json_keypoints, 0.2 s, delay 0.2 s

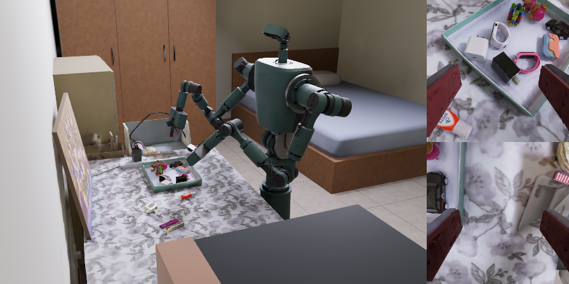R 420 -377 134, 26 2 -97, 6 -100 0, 57. L 452 11 145, 38 -62 -69, -75 -64 17, 55. Camera 949 1675 872, -32 -88 -34, -94 35 0
{"right": {"points": [389.3, -379.2, 250.2, 417.6, -338.6, 134.3, 422.3, -415.7, 134.2]}, "left": {"points": [407.0, 85.8, 227.0, 423.8, -12.8, 150.8, 480.4, 35.3, 138.3]}}

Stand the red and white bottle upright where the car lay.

{"right": {"points": [389.3, -379.1, 250.2, 417.6, -338.8, 134.3, 422.2, -415.5, 134.1]}, "left": {"points": [422.8, 73.5, 187.2, 462.5, 0.7, 92.6, 490.5, 69.7, 81.2]}}
